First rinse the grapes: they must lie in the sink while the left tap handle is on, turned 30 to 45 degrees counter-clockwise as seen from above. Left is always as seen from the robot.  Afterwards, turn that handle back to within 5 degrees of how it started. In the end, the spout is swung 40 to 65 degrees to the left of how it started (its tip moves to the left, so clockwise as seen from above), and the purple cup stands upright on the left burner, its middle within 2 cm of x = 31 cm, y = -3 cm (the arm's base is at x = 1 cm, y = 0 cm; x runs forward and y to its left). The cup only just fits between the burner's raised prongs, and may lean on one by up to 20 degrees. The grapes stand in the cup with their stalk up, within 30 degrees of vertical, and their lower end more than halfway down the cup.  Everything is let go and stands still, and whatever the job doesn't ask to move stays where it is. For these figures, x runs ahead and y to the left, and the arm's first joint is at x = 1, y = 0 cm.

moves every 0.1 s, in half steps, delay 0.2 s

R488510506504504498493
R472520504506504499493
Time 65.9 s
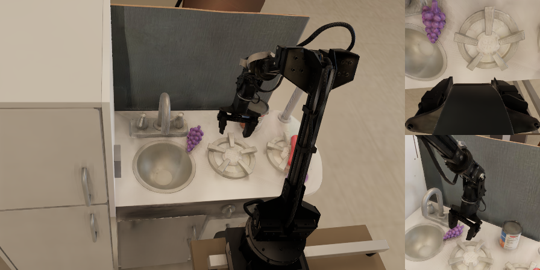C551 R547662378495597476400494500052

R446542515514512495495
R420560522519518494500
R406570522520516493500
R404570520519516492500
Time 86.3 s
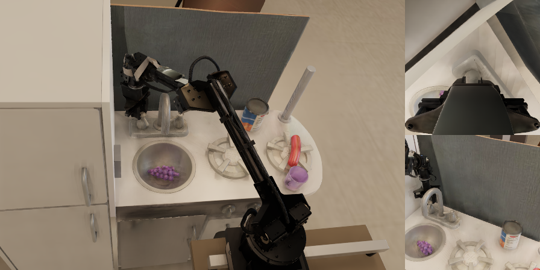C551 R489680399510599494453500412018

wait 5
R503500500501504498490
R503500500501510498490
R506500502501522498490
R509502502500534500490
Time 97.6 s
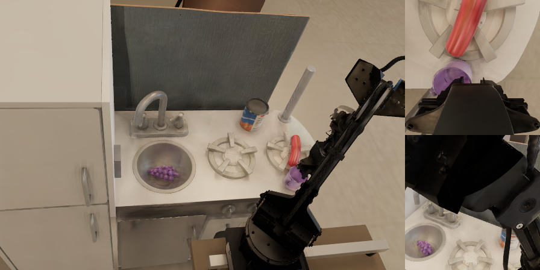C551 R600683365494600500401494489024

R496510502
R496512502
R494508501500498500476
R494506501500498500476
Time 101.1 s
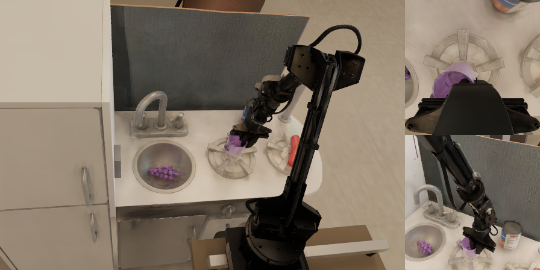C551 R558676381494600502400494494006

hold
hold
hold
R504502498
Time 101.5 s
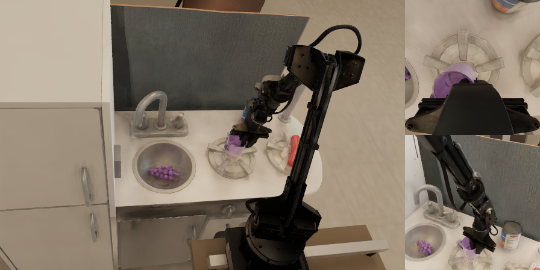C551 R558676381494600502400494494006

R504504498
R505508496
R508512493
R506512492
R505514496
R507516498
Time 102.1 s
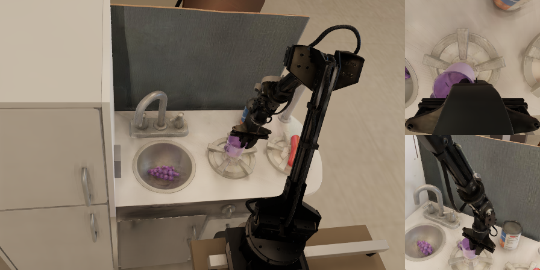C551 R558677381494600501400494494006

R505516496
R504514498
R504516501
R504514501
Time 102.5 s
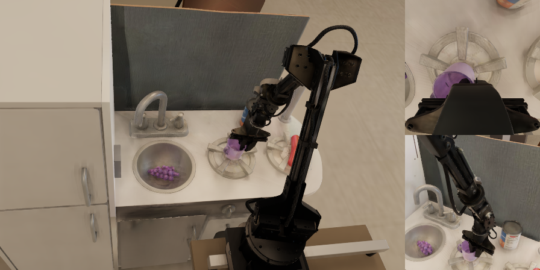C551 R558679381494600500400494493006

R503512500
R504514498
R501508498
R501506498
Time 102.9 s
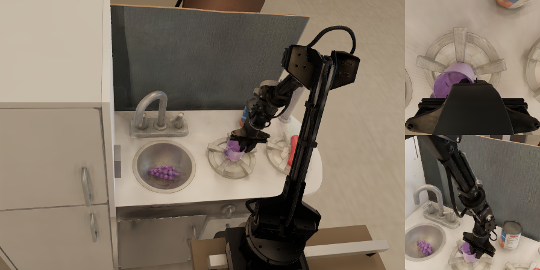C551 R558681381494600501400494493006

R501504498
R501504498
R501504498
R501504498
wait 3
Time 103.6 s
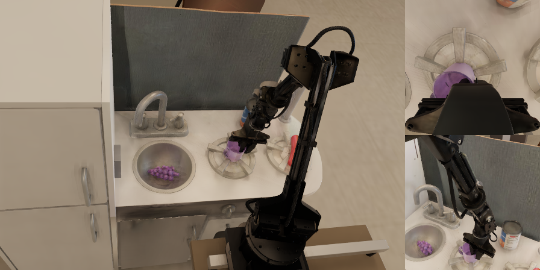C551 R559682381494600501400494494006

R501500498500500500516
R501500498500500500516
R502500501500500500513
hold
hold
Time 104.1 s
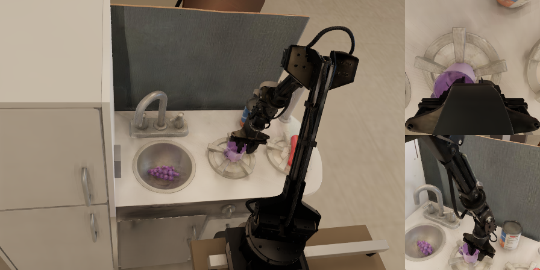C551 R559682381494600501400494493020

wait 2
R498492499
R498484496
R494464495503496500500
R488446493503492500500
R473450489508472499530
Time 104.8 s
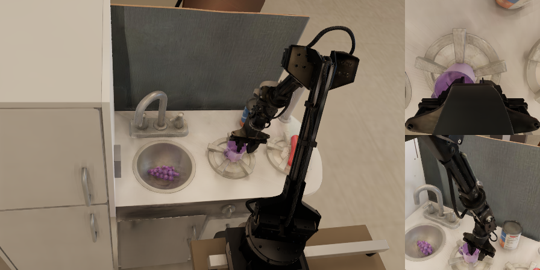C551 R558681381494600502400494493022

R462460491516454499530
R444482485520436503518
R434496485525424506500
R430504480523422510500
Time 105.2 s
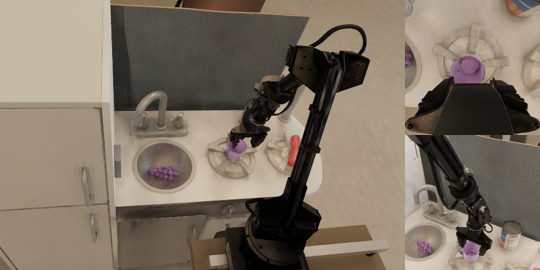C551 R555673379493600507404495472050

R431506478523424512500
R428510479521424516500
R430516477516428515500
R419534474512434517500
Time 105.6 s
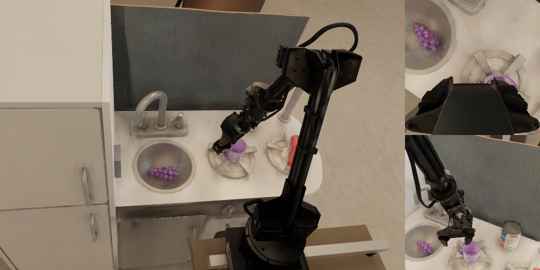C551 R542674376479596517434499424051

R410552467506438519500
R414564468499450514500
R422568476500462510500
R444552488500478507500
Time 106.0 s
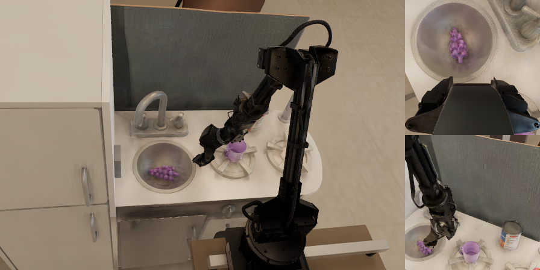C551 R527681371462592513473502404051

R466536489498490503500
R482516494
R488504496
R491500498
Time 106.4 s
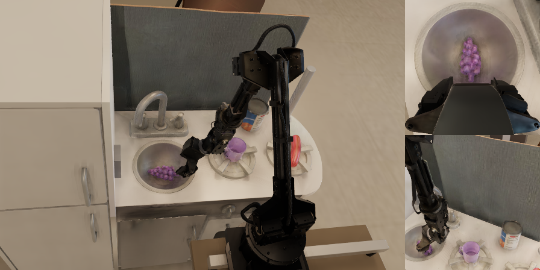C551 R519690369458591508485501401051

R493500500
R493498500
R493498500
R494498501
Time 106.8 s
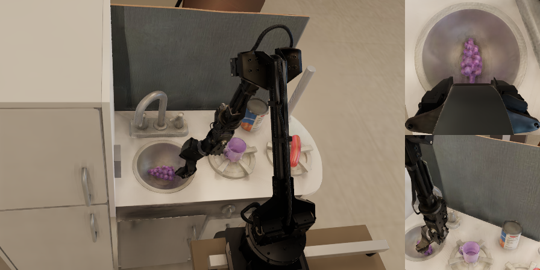C551 R519690369458591507485501401051

R497498500
R497500500
hold
hold
hold
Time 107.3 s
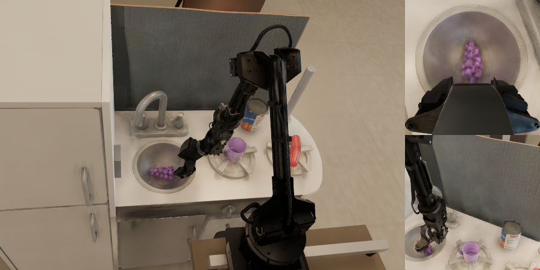C551 R518690369458590507486502401051

hold
R497508500
R494514501
R487528500
R482538501
R487530498
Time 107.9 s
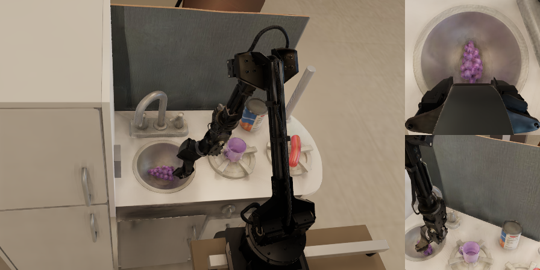C551 R517692370457590508486502401051

R488526496
R490524500
R490526500
R494520498
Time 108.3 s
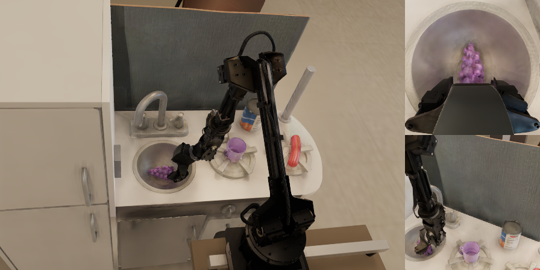C551 R514697370457590507486502401051

R494516501
R493514500
R496516499
R496514499
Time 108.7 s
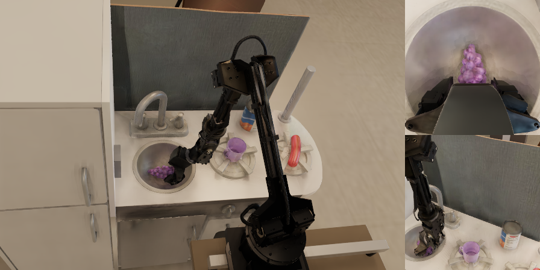C551 R512701370457590507486501401051

R497512500
R496512499
R497506500500500500460
R498504499498500499460
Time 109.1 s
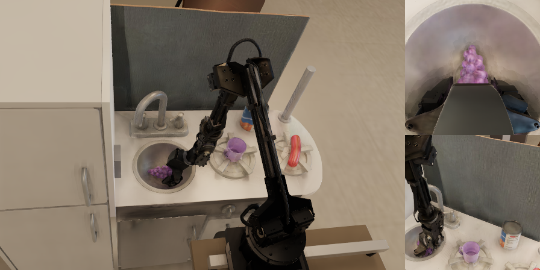C551 R511703370457590507487501401051

R502502501498500499462
R502502501500500500462
R500502500501500498462
hold
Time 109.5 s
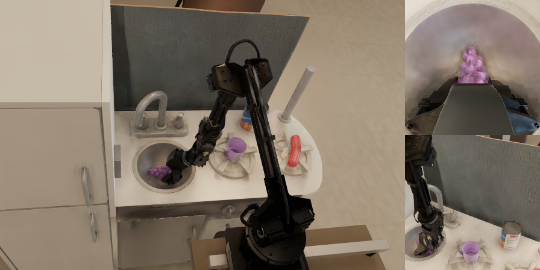C551 R511704370457590507486501401038

hold
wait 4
R506492499
R511486498
R516460499
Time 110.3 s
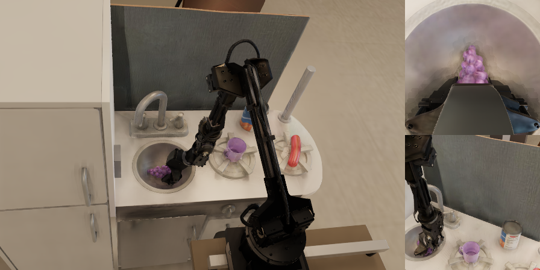C551 R511704370457590507486501401038

R520436500
R521412508502500494490
R523402510501498486490
R530410517501496473490
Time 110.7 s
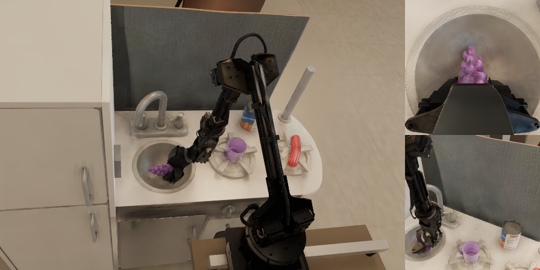C551 R512697368458591505489500401038

R527440521505498474490
R531444519504496465490
R524454515502496474490
R534442518501492458490
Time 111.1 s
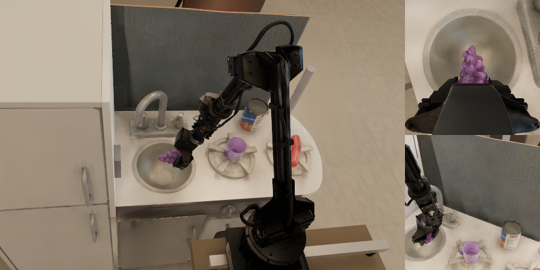C551 R518683370474597503488499401038

R550432520498490436490
R557424528501488426490
R554426531504486428490
R558446526503488430490
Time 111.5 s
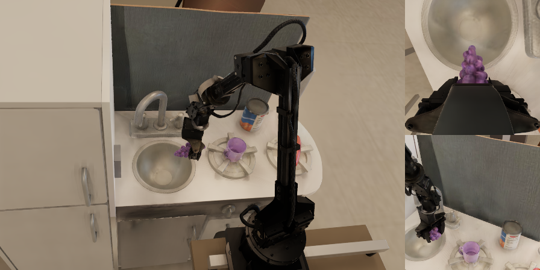C551 R527673371509600498492498400038

R565464524503490430490
R568478523504490428490
R573490520503490427490
R568494516502490431490
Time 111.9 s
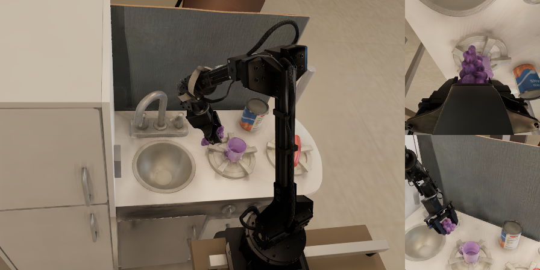C551 R539663376557582501501501400038

R565494514503492437490
R546494512504496455490
R534496508503498470490
R520494507504500485490
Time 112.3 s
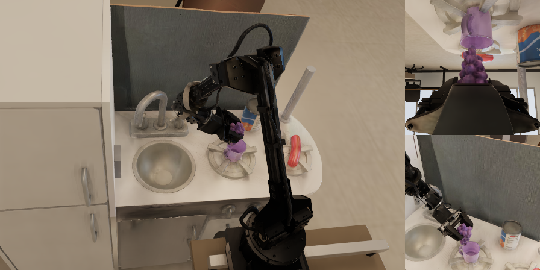C551 R552662379587549507508500400038

R512496504502500494490
R506494505
R506494505
R506494505
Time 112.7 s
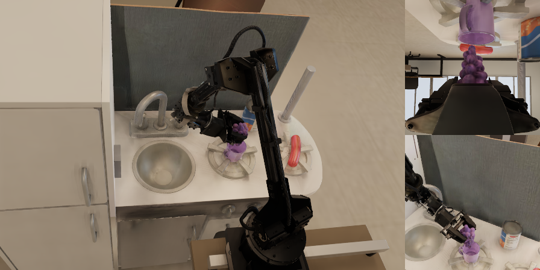C551 R553662379591541509510499401038

R506494505
R506496502
R504496501
R504498501
R504500501
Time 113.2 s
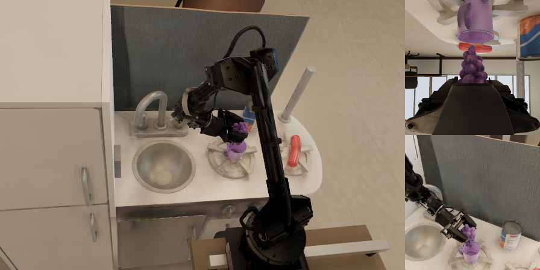C551 R554662380591540510511500401038

hold
hold
hold
R502504501
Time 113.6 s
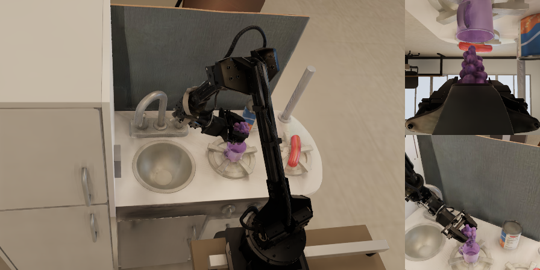C551 R554662380591540509510500401038

R504512501
R504528501500498503490
R503542502
R502548501
R501550498
R498542499
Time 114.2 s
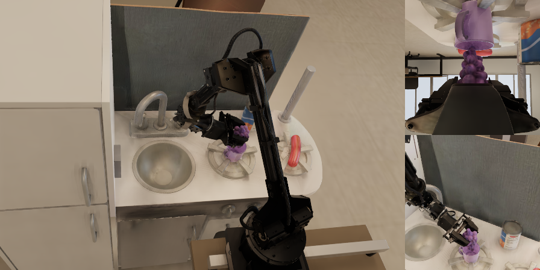C551 R555666380591540510510501401038

R498536499
R497524500
R497518500
R499510502
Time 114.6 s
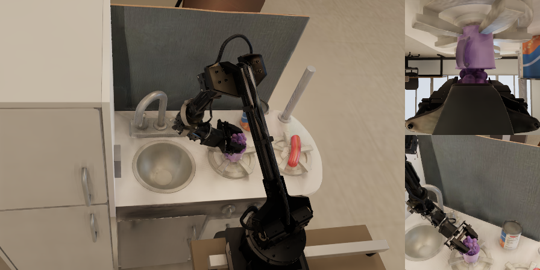C551 R555673380591539509510501401038

R499508502
R496506502
R497506500
R497504500
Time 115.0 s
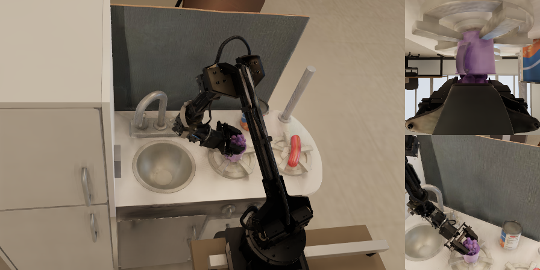C551 R555674380591539509510501401038

R497504500
R500504500
hold
hold
hold
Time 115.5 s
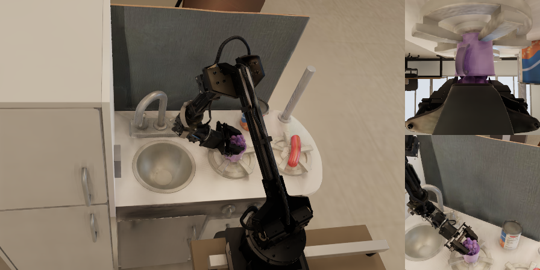C551 R555674380591540510510501401038

R500500500499500502514
R500502500499500502514
R499500502500500500513
hold
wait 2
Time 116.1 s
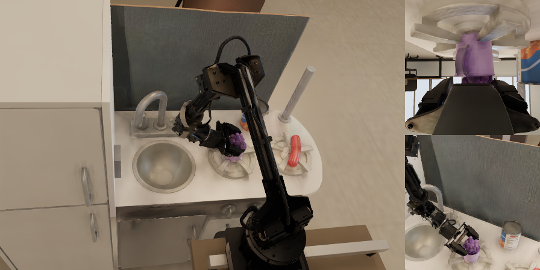C551 R555675380591540510511501401051

hold
R494496498
R487490498
R470478497
R455466496
R442452494
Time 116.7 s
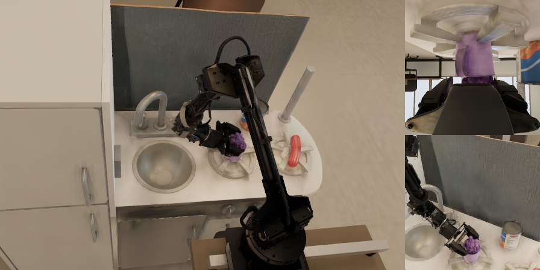C551 R555674380591540510510501401051

R432442497
R442452497
R458466496
R478482496
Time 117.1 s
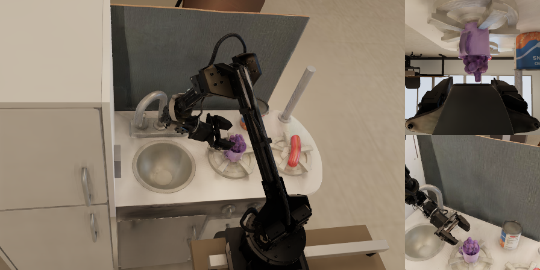C551 R546667379591540509509500400051

R487490498
R492494497
R492494497
R494494495
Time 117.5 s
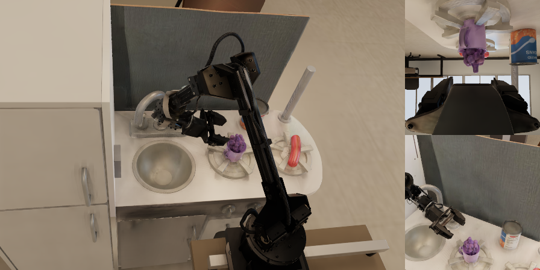C551 R543664379591540510510501401051

R494494495
R494494498
R498496499
hold
hold
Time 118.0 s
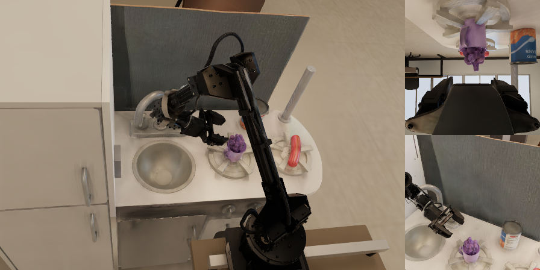C551 R542663379591540510510501401051

hold
hold
hold
hold
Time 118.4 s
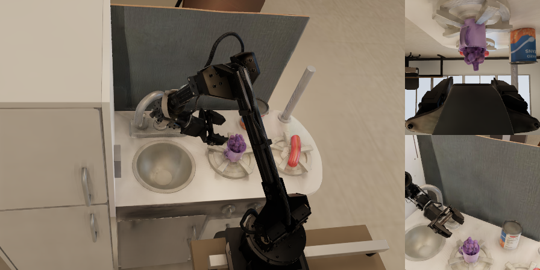C551 R542663379591540510510501401051

hold
hold
hold
hold
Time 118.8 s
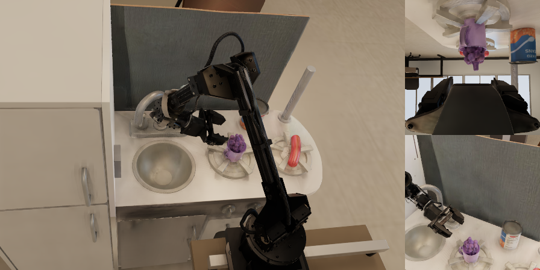C551 R542663379591541510510501401051

hold
hold
hold
hold
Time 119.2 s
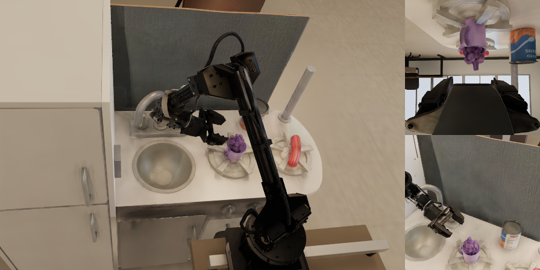C551 R542663379591540510510501401051

done
